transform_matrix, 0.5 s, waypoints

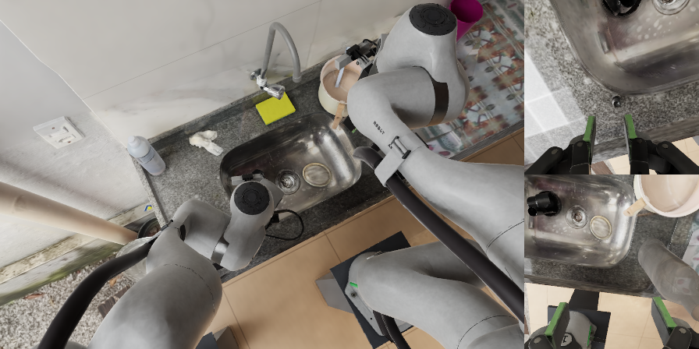R 351 -401 305, 2 2 -100, 20 -98 -1, 91. L 275 -60 71, 0 3 -100, -31 -95 -3, 36. Camera 124 -13 1104, 25 -13 -96, -45 -89 0
right matrix: 0.979 0.203 0.015 0.351 0.202 -0.979 0.016 -0.401 0.018 -0.013 -1.000 0.305; gripper: 0.091
left matrix: 0.951 -0.310 0.000 0.275 -0.310 -0.950 0.026 -0.060 -0.008 -0.025 -1.000 0.071; gripper: 0.036

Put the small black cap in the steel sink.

right matrix: 0.984 0.175 -0.006 0.347 0.175 -0.985 0.002 -0.409 -0.005 -0.003 -1.000 0.323
left matrix: 0.939 -0.344 0.000 0.271 -0.344 -0.939 0.003 -0.067 -0.001 -0.003 -1.000 0.067
